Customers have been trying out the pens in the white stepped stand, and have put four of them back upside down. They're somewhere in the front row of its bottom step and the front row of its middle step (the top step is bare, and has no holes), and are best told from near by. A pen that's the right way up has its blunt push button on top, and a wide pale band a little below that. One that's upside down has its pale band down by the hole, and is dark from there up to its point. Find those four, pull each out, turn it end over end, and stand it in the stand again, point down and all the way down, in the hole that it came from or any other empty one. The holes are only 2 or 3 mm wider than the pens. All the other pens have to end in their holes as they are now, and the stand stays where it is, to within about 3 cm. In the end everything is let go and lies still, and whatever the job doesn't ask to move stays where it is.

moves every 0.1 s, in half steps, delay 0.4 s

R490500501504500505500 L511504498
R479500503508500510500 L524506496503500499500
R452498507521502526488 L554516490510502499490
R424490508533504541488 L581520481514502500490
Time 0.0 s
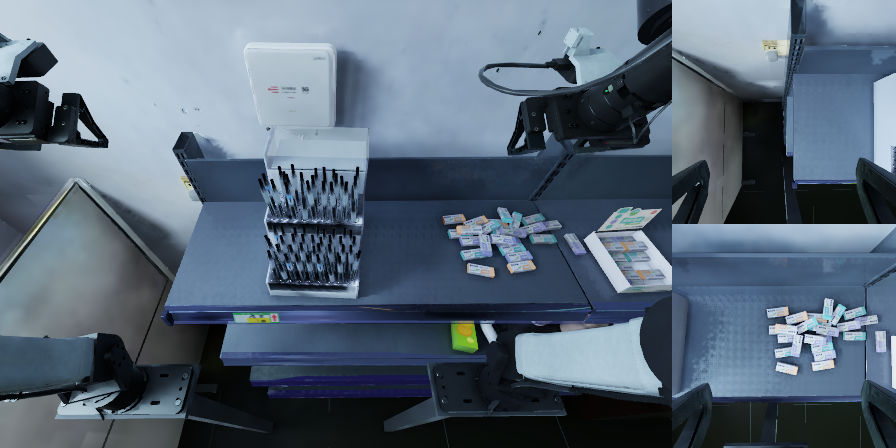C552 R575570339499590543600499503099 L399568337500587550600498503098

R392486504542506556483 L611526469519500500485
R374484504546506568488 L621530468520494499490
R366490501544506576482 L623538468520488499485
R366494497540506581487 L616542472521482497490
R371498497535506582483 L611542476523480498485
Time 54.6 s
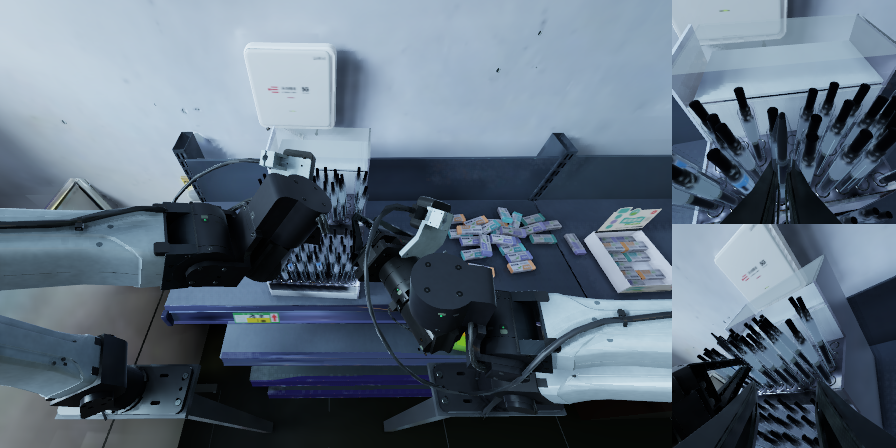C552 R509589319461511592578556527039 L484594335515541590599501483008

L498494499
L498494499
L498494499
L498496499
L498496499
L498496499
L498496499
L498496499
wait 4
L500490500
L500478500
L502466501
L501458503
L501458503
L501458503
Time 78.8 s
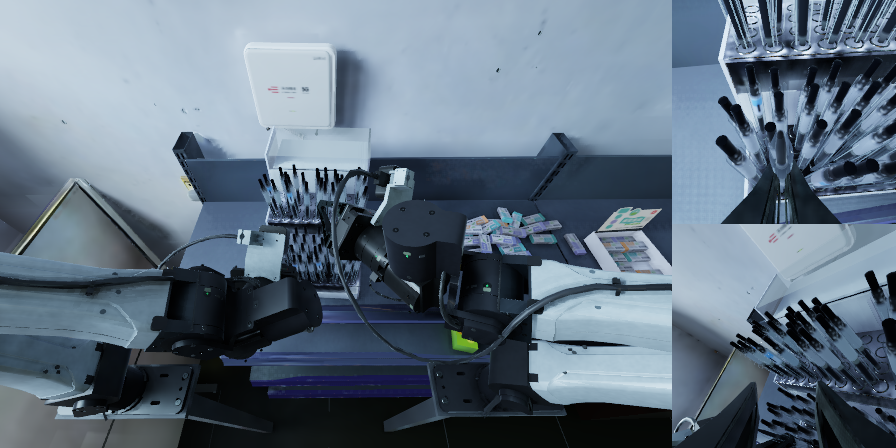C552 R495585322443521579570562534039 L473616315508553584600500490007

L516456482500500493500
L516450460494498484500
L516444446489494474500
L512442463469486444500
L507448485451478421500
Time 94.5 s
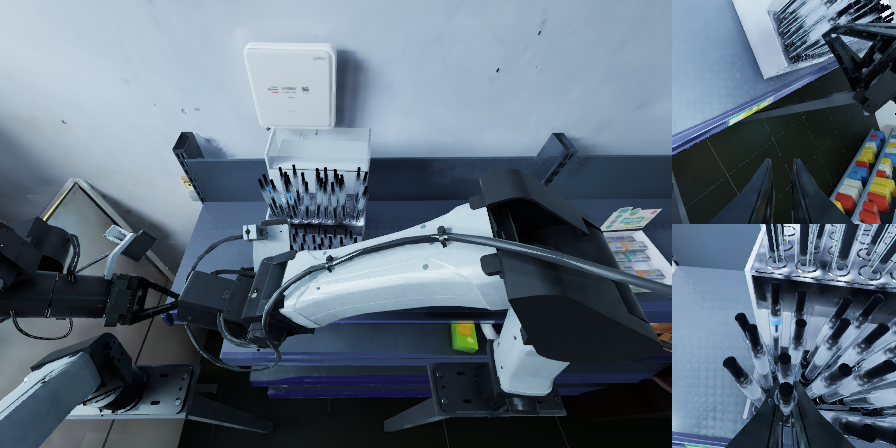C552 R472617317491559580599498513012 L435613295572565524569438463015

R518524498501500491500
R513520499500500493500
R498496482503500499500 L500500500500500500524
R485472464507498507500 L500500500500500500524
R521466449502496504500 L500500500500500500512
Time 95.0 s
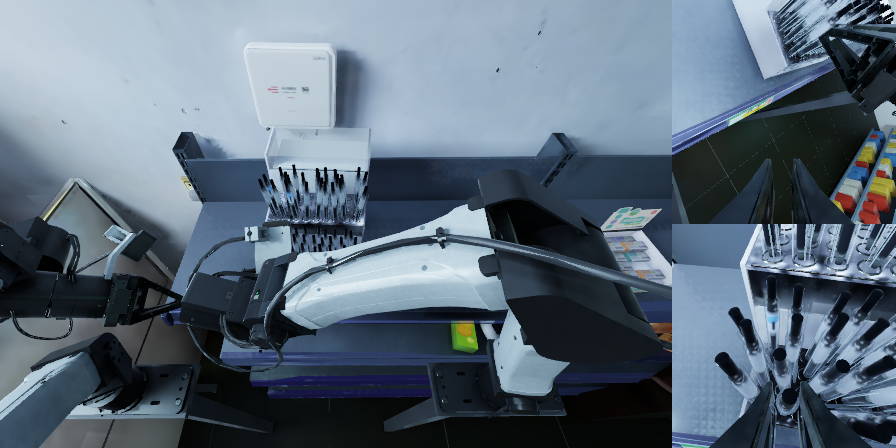C552 R473619317491559580599497513018 L435613295572565524569438463015

R552462438494492501500
R589428462491490506500
R605406485489490510500
R618404498486484507506
R627420503484478499506
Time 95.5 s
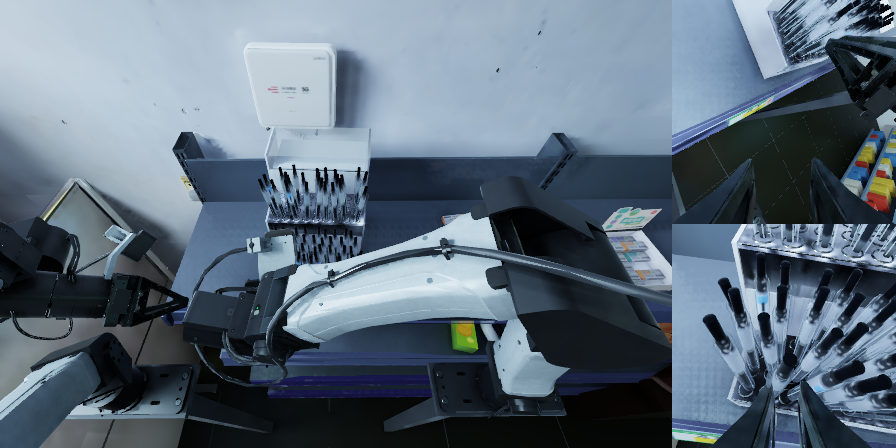C552 R479617311492559580599493515018 L435613295572565524569438463039

R637440510480474490511
R634450510481470485508
R618458509481466485510
R604464505481464485507
R566482497482464484506
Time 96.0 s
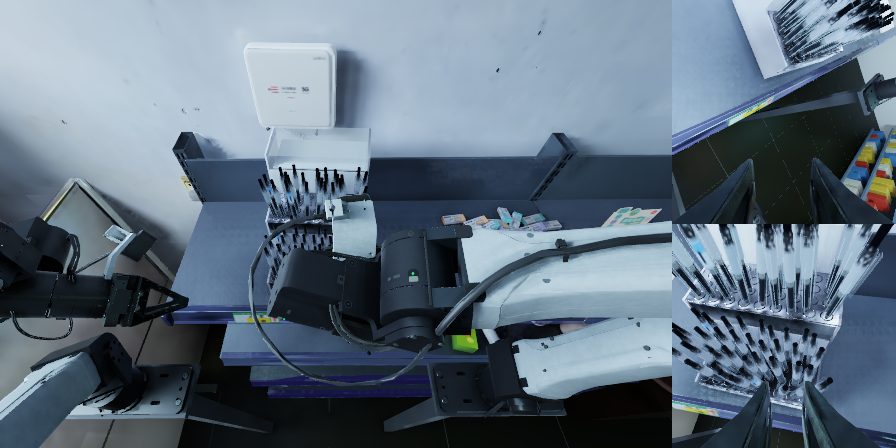C552 R506595312482562576598502521028 L435613295572565524569438463039

R531488489485464486500
R497492486488470492500
R484492487492476497500
R482490491494484501500
R485488493496488502500
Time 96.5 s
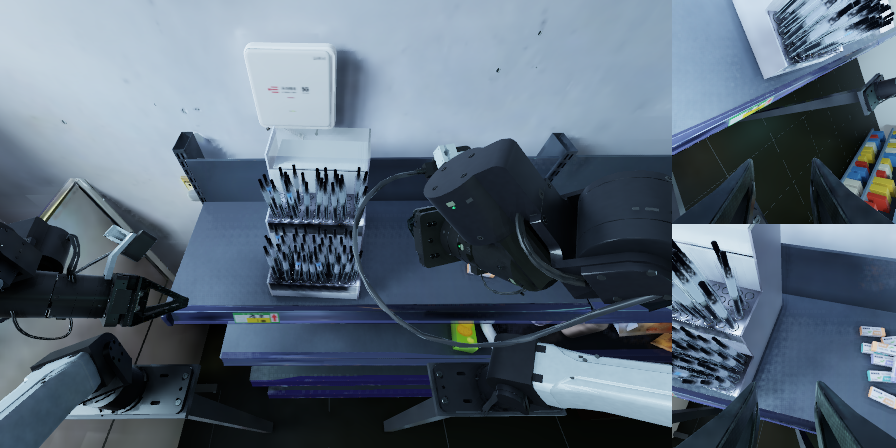C552 R530586316480568570596500527039 L435613295572565524569438463039

R487486494496492502500
R489486495498492503500
R491490496498494503500
R492498497
R496498500
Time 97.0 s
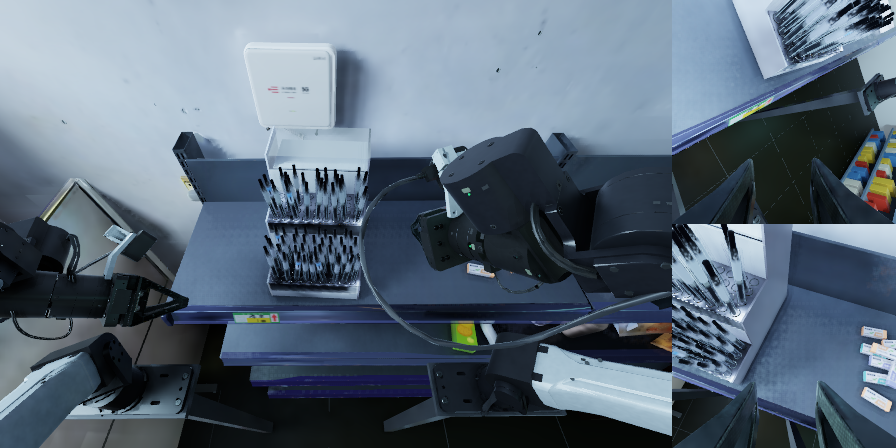C552 R531587315476571566593498536040 L435613295572565524569438463039

hold
hold
hold
hold
hold
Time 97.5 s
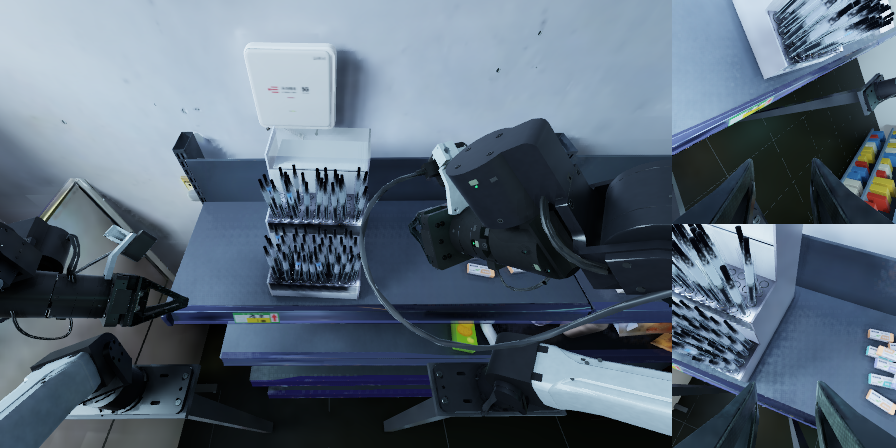C552 R529585314473572564592500539040 L435613295572565524569438463039

hold
hold
hold
hold
hold
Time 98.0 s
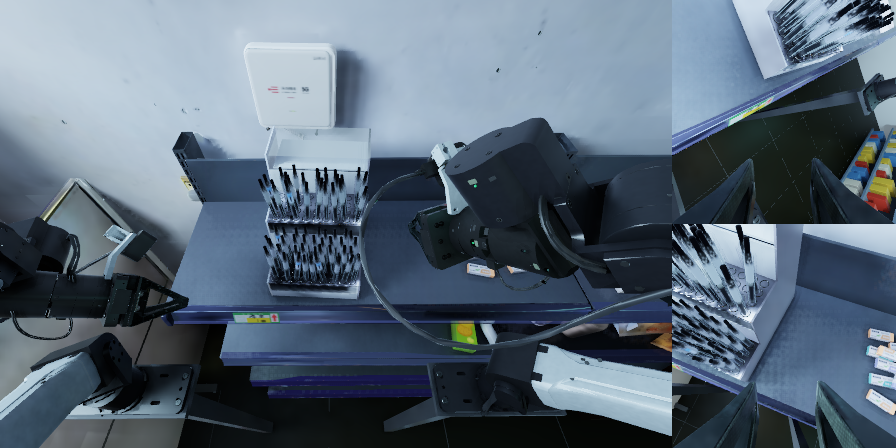C552 R529585314473572564592500539040 L435613295572565524569438463039

hold
hold
hold
hold
hold
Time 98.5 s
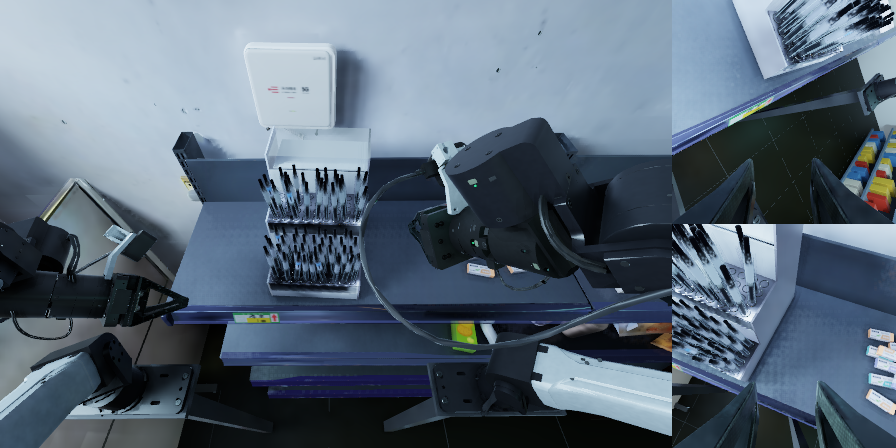C552 R529585314473572564592500539040 L435613295572565524569438463039

done
